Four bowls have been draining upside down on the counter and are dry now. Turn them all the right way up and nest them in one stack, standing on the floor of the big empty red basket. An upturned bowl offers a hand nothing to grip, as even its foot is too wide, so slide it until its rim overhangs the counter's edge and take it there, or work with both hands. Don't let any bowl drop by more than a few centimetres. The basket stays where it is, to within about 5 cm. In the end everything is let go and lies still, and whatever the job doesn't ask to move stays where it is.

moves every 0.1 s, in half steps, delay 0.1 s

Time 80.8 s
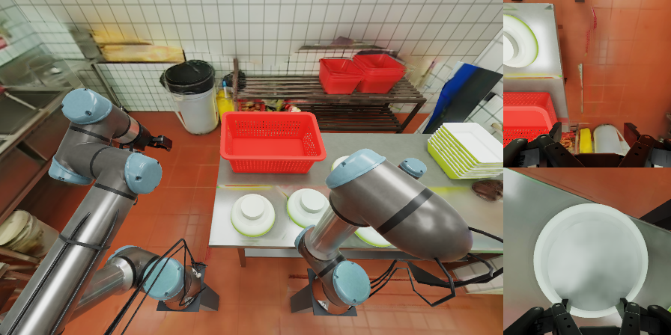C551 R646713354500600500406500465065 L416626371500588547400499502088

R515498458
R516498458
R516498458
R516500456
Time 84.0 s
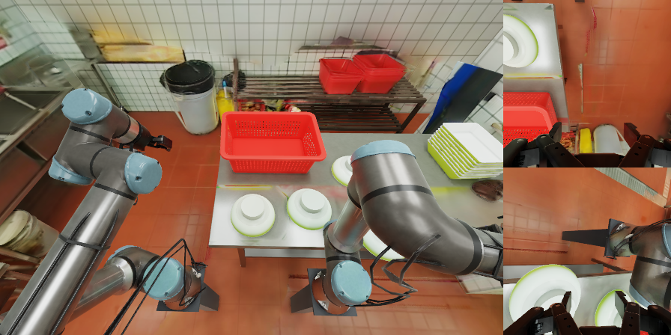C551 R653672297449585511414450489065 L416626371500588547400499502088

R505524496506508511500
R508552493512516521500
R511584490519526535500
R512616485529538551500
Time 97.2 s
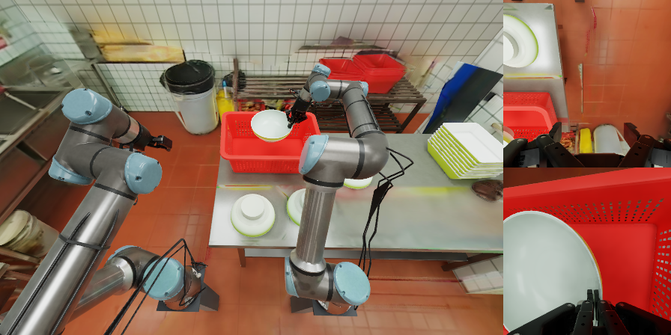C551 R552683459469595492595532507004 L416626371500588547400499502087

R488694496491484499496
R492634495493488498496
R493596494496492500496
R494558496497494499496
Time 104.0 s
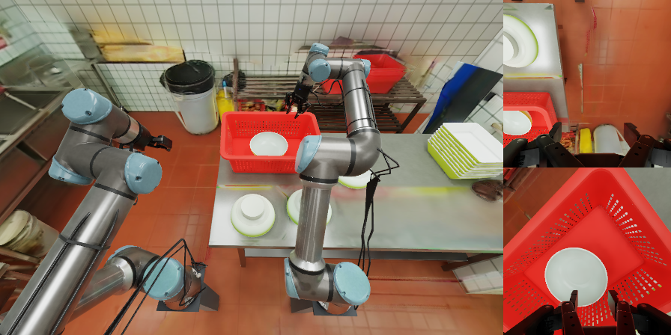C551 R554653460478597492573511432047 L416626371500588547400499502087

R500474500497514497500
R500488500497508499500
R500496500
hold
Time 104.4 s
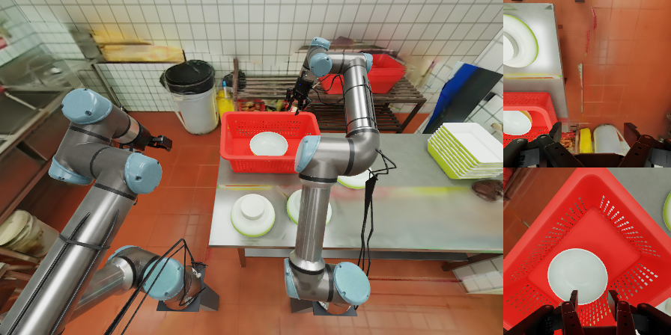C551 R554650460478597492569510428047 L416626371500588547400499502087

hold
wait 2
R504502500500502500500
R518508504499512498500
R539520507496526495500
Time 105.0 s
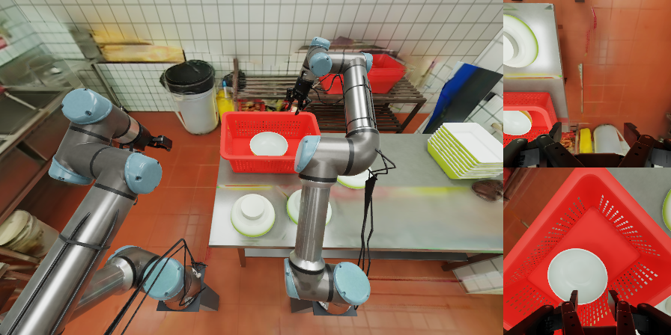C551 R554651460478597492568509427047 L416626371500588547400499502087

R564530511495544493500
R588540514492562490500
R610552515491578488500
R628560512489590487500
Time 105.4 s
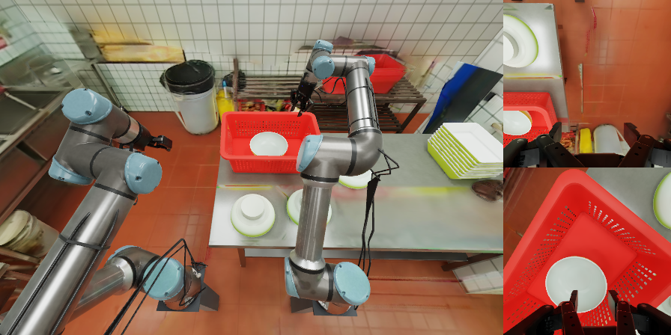C551 R562655462480598493553505415047 L416626371500588547400499502087

R639568508488600485500
R646572504488606485500
R648572497488606485500
R644570492491604486500
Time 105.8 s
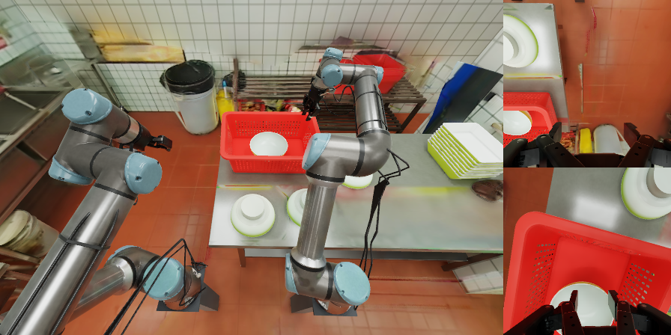C551 R578663463484599496514498401047 L416626371500588547400499502087

R634566487491598488500
R618558484494586489500
R599548485495572491500
R574536488495554493500
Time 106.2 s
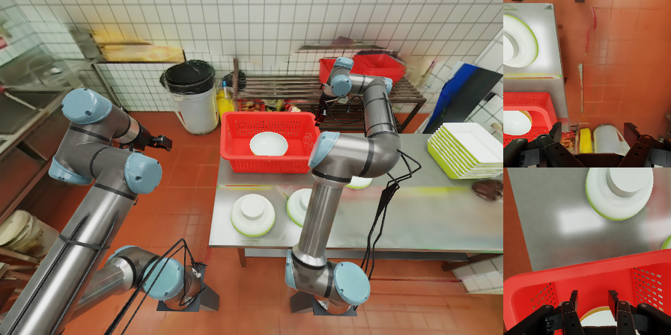C551 R593671462487599498475495403047 L416626371500588547400499502087

R548522491498534494500
R530512493499520496500
R516504496499510498500
R508500497
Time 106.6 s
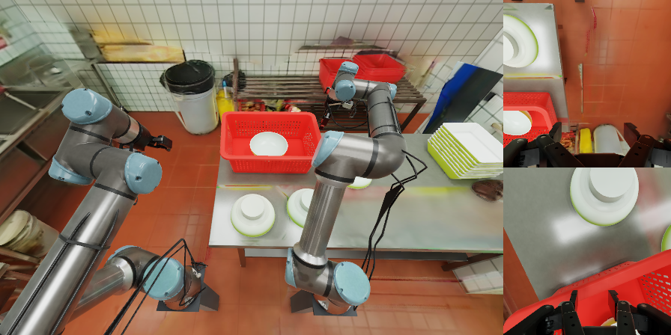C551 R599674461489599498461494408047 L416626371500588547400499502087

R506498498
R504498499
R504498499
hold
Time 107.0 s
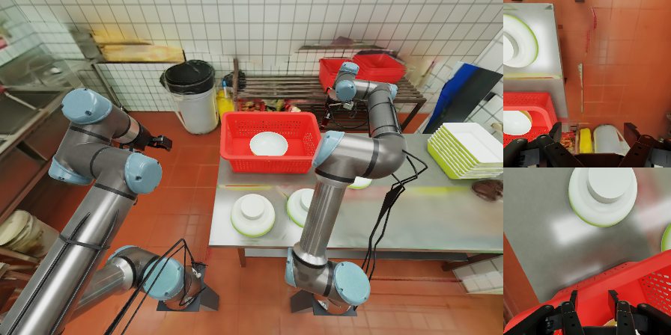C551 R599674461489599498460494408047 L416626371500588547400499502087

R508502499500504500500
R526512495499516498500
R553528489499532496500
R586544479498552494500
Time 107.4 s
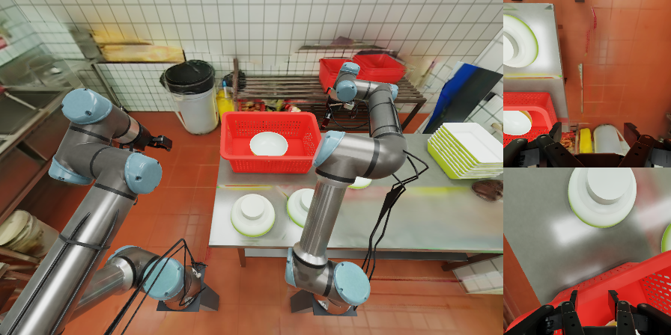C551 R601675460489599499457494410047 L416626371500588547400499502087

R617562465495572493500
R643576454495588491500
R657586440494600489500
R665590428494608489500
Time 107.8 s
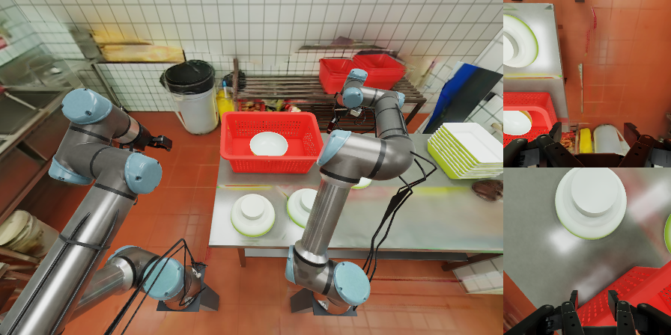C551 R616683456492600500431495427047 L416626371500588547400499502087

R663592421496610489500
R654588415496606489500
R636580418497596491500
R612566427497582492500
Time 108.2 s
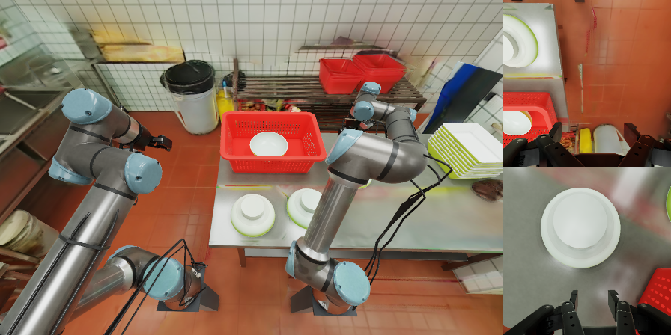C551 R635693447497600500406497465047 L416626371500588547400499502087

R582550444498562494500
R552532462499540496500
R530518478499522498500
R515510488499512498500
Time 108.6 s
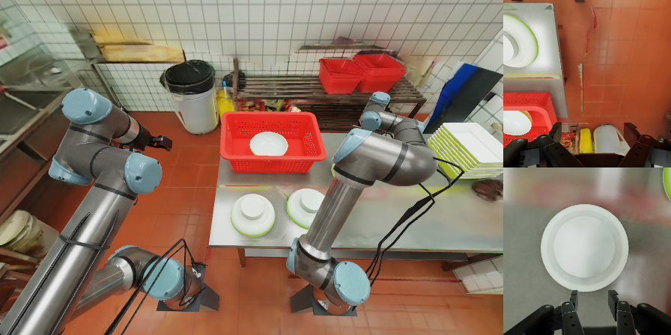C551 R645699440499600500401499488047 L416626371500588547400499502087

R507506495
R502502499
R500502500
hold
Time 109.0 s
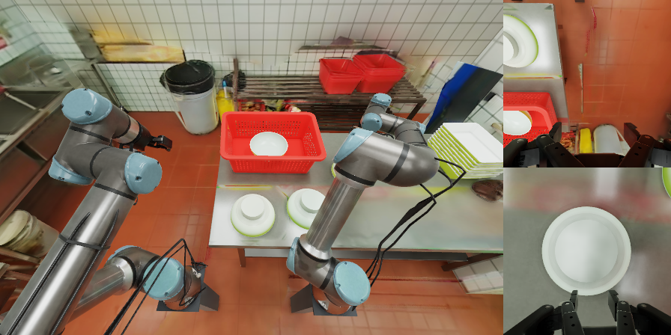C551 R646699439500600500400500491047 L416626371500588547400499502087

hold
R503512501500500500518
R504524500500500500518
R508536499500500500518
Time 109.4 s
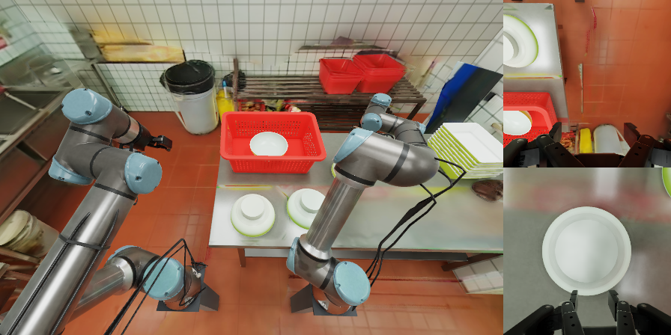C551 R646700440500600500400500491047 L416626371500588547400499502087

R510544498500502500518
R512548498500502500511
R512550498
R512552498
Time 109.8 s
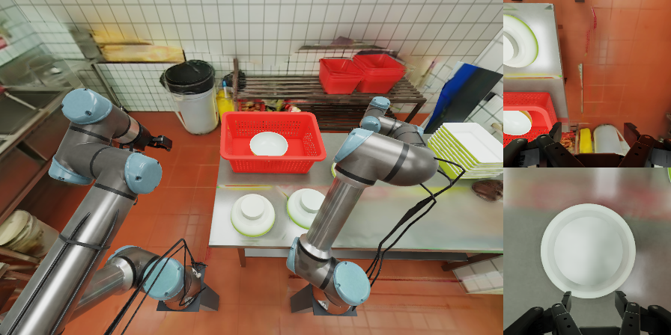C551 R647705439500600500400500492065 L416626371500588547400499502087

R512548498501502502500
R509546490
R506544483
R503538480
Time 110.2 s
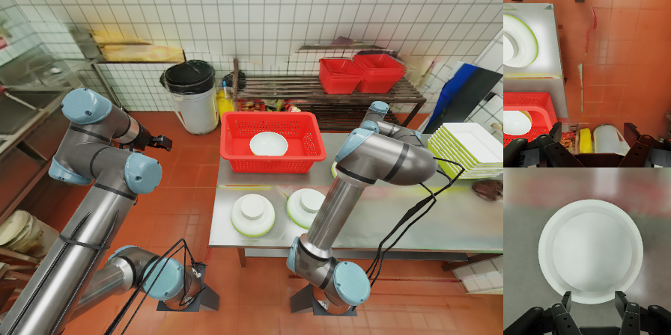C551 R648710439500600500400500493065 L416626371500588547400499502087

R502528471
R502518465
R504508458
R505502456
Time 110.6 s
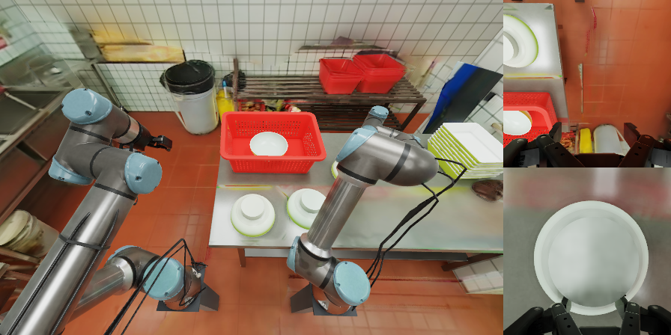C551 R648713435500600500400500493065 L416626371500588547400499502087

R503500456
R503500456
R502498454
R504498454
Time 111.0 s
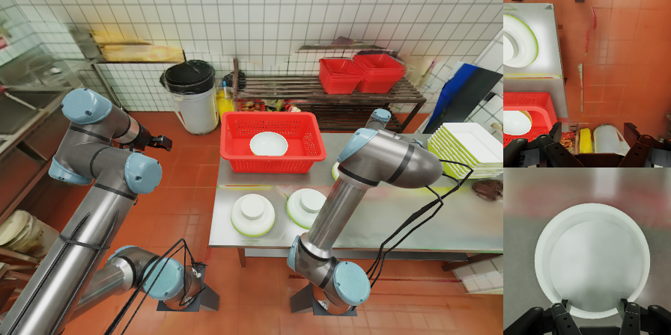C551 R649714430500600500400500493065 L416626371500588547400499502087

R504498452
R503498456
R503498456
R504500454
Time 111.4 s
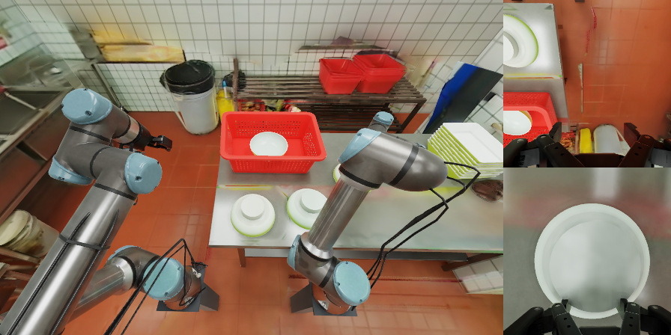C551 R649714424500600500400500493065 L416626371500588547400499502087

R504500452
R504500452
R504498452
R503498450
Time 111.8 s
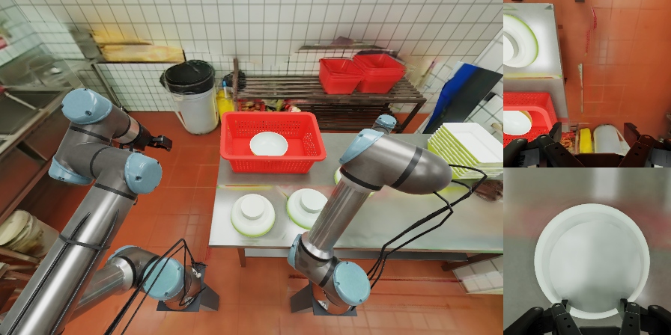C551 R650714419500600500400500493065 L416626371500588547400499502087

R504498452
R504498452
R504500452
R504500452
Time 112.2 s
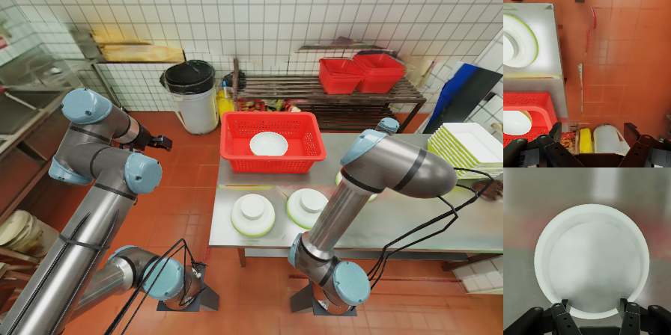C551 R650713413500600500400500493065 L416626371500588547400499502087

R505500449
R505500449
R505500449
R504498452
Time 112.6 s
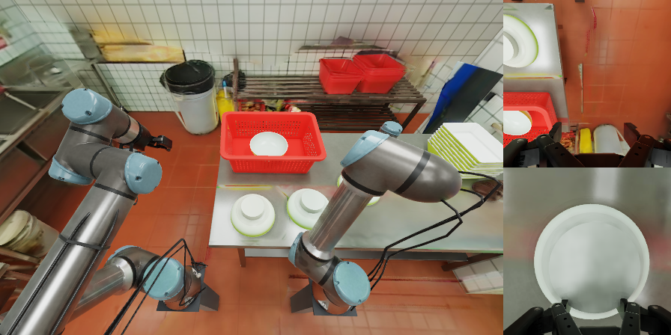C551 R651714407500600500400500493065 L416626371500588547400499502087

R504498452
R504498452
R503500450
R503500450
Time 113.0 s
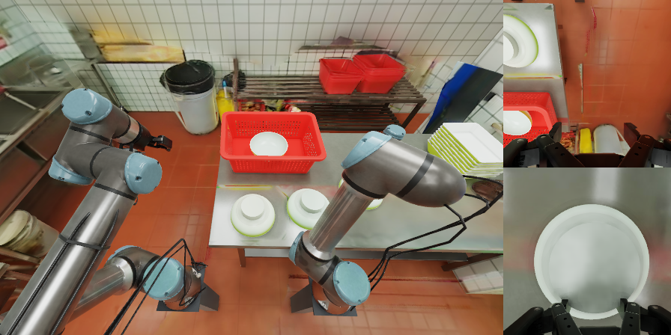C551 R651713401500600500400500493065 L416626371500588547400499502087

R503500450
R503500450
R504500452
R504498452
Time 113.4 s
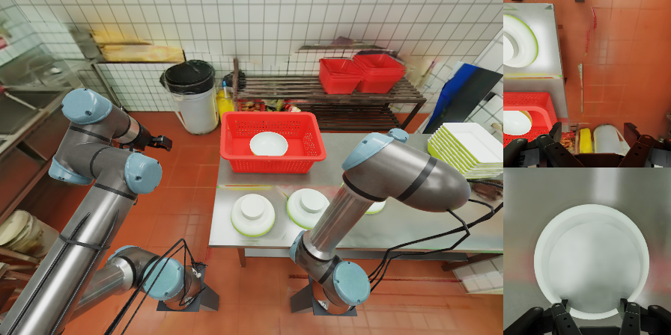C551 R651714395500600500400500493065 L416626371500588547400499502087

R504498452
R504498452
R505500449
R505500449
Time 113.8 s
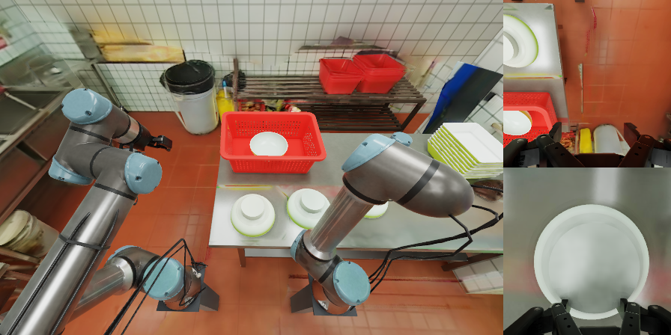C551 R652713389500600500400500493065 L416626371500588547400499502087

R505500449
R504500452
R504500452
R504500452
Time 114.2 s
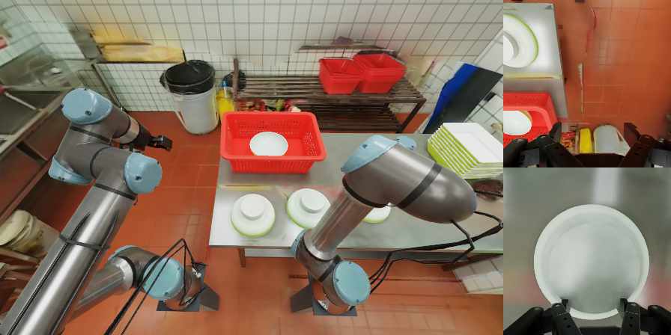C551 R652713383500600500400500493065 L416626371500588547400499502087

R503500450
R503498450
R503498450
R503498450
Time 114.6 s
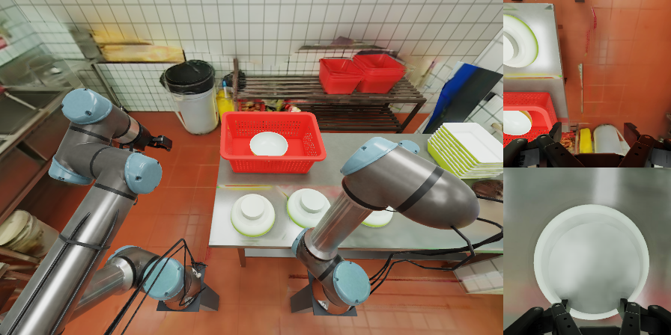C551 R653713377500600500400500493065 L416626371500588547400499502087

R504500452
R504500452
R504500452
R504500452
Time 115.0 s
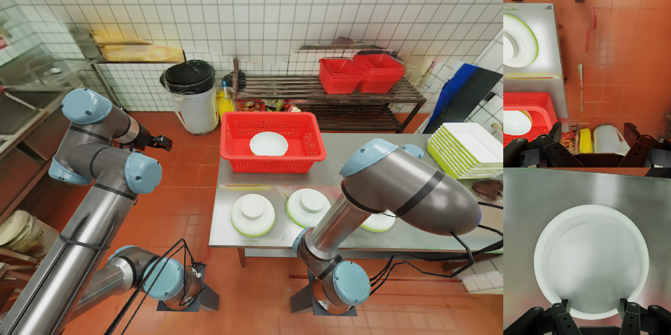C551 R653713372500600500400500493065 L416626371500588547400499502087

R505500449
R505500449
R505500449
R504500452
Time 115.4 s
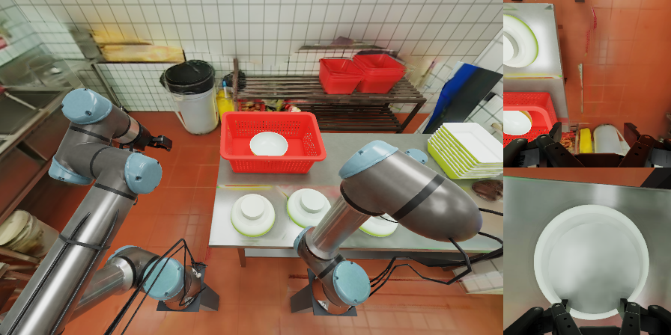C551 R653713366500600500400500493065 L416626371500588547400499502087

R504500452
R504500452
R503500450
R503500450
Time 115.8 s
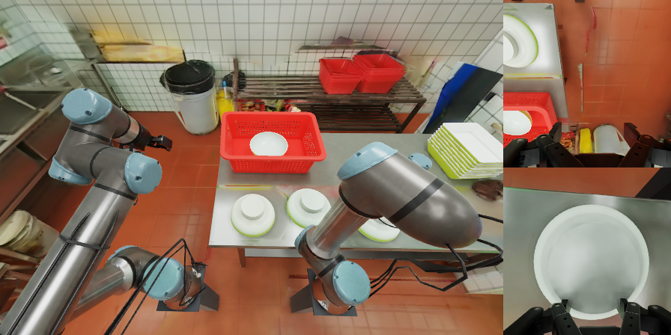C551 R654713360500600500400500493065 L416626371500588547400499502087

R503500450
R503498450
R504498452
R504498452
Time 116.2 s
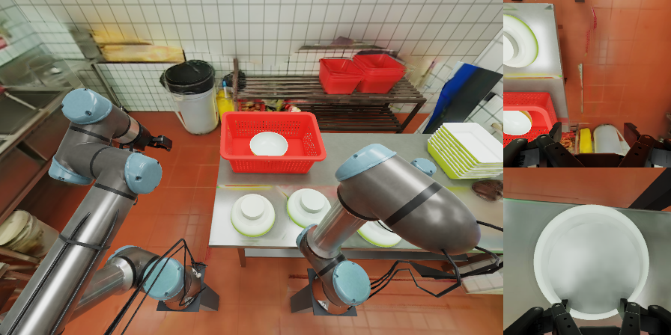C551 R654713354500600500400500493065 L416626371500588547400499502087

R504500452
R503500450
R503500450
R503500450
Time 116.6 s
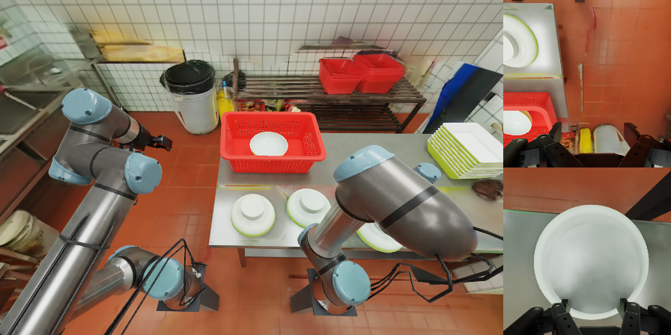C551 R655713348500600500400500493065 L416626371500588547400499502087

R503500450
R504500452
R502494465
R502488478
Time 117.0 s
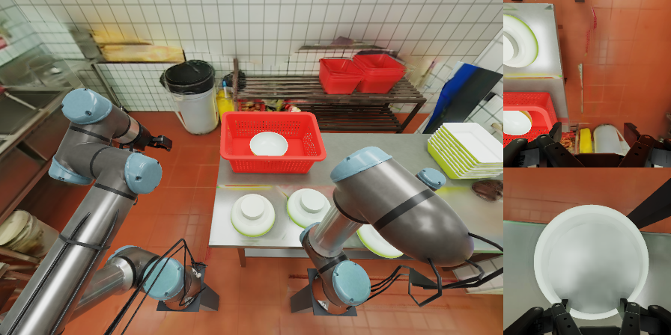C551 R655713342500600500400500493065 L416626371500588547400499502087

R501448491
R499408498
R500390466502504512500
R500384432503510525500
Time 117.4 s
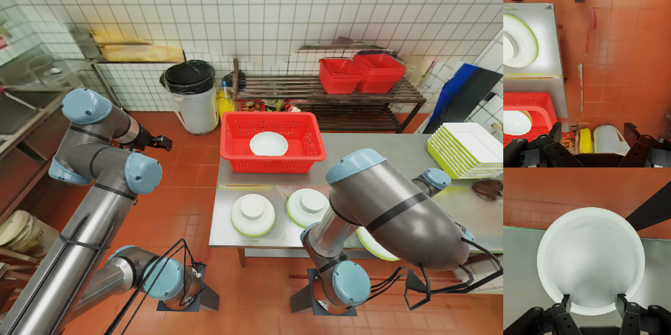C551 R655707341499600500400499493065 L416626371500588547400499502087

R499386398505514537500
R497392375505516543500
R495394365507518548500
R495394359508518550500
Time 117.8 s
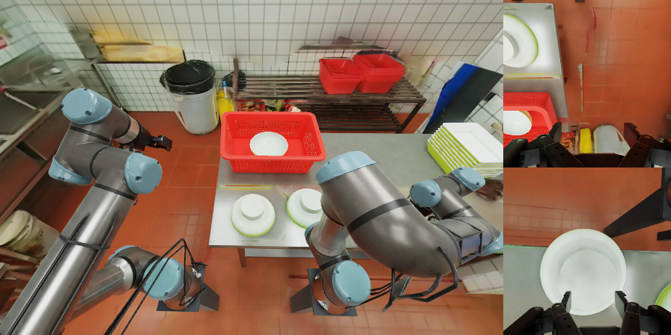C551 R655694328484599502401484499065 L416626371500588547400499502087

R495394359508518550500
R496394356508518550500
R496402367507516548500
R497410377506516545500
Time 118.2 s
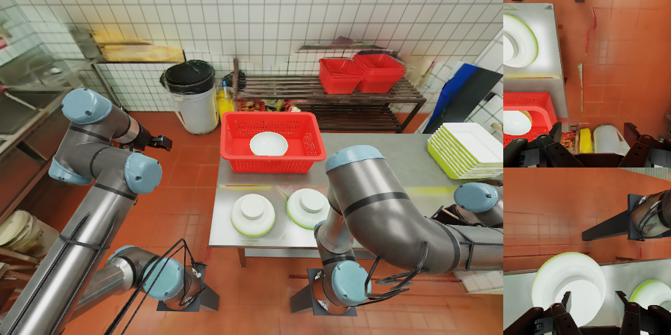C551 R655681311464593506407464506065 L416626371500588547400499502087

R498426401505512537500
R498442420504510528500
R498460448503506520500
R499476468502504512500
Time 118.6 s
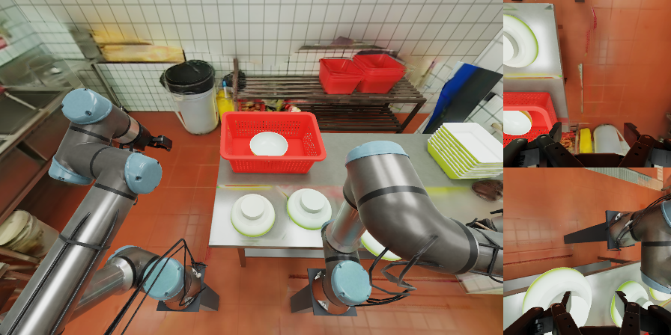C551 R655673300451587510414451509065 L416626371500588547400499502087

R500486483502502506500
R501494491
R500496496
hold
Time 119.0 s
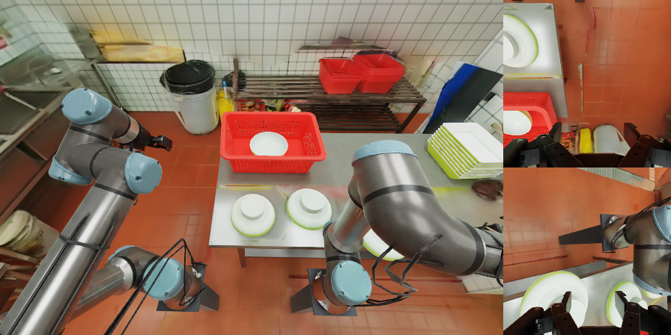C551 R654672298449586511415448510065 L416626371500588547400499502087

hold
R502506499501502504500
R503524497506506511500
R508552493515512522500
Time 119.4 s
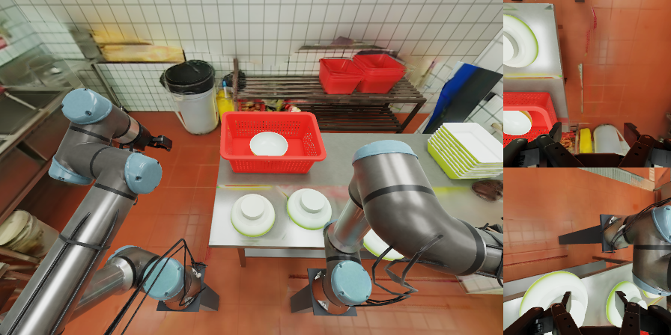C551 R655672297449585512415448510065 L416626371500588547400499502087

R511584490524520536500
R512616485533530550500
R508642482544542561500
R503660480553552570500
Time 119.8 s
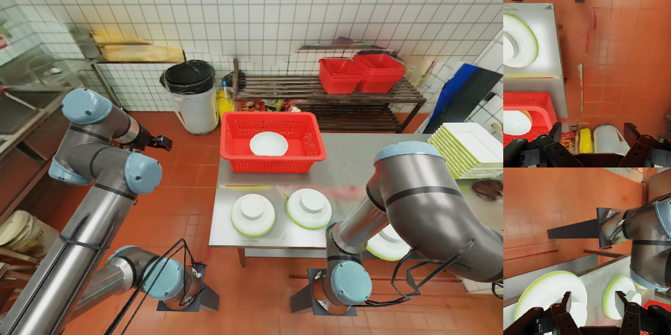C551 R656682296438574525426434511065 L416626371500588547400499502087

R498670482564562575500
R492674484571572578500
R488668490577580580500
R488658496580586579500
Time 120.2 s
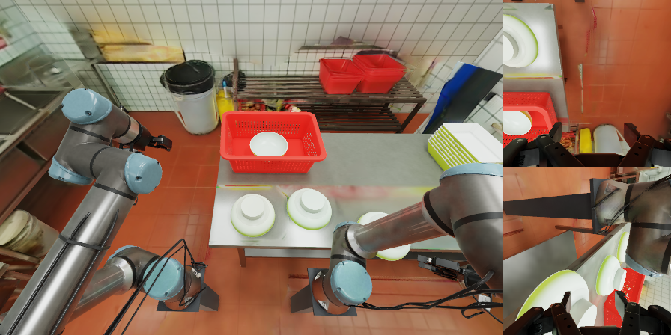C551 R656703293431541559453412506065 L416626371500588547400499502087

R487644500580590577500
R491628505578592573500
R495612508575590570500
R500596511570586564500
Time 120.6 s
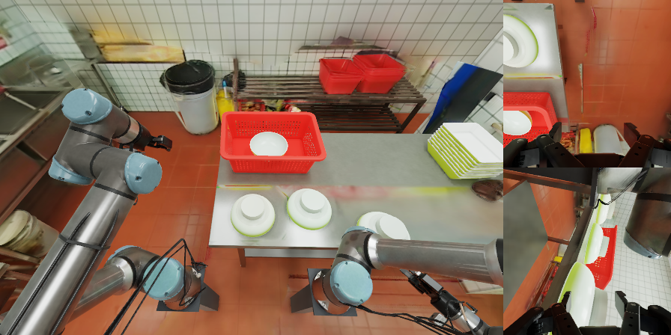C551 R655720293452497588482402487065 L416626371500588547400499502087

R504580511564580557500
R506564511554570548500
R506548511542556540500
R505534509532540529500
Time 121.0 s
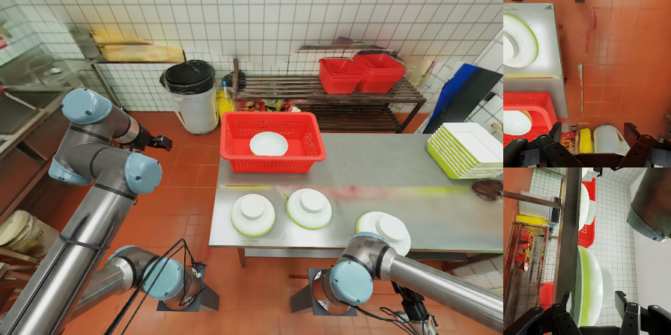C551 R655730294487466593497406466065 L416626371500588547400499502087

R504520505520526518500
R501510504512514510500
R501504504507508506500
R499502503
